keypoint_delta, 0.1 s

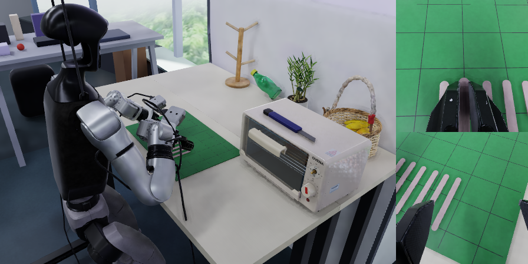R -50 548 849, 43 62 66, 83 0 -55, 75. L -114 599 1026, 64 66 40, 53 0 -85, 8. Camera 634, 0 52 86, 100 0 0

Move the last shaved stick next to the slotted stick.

R500500500496500502504500497 L500500499498498506506498493
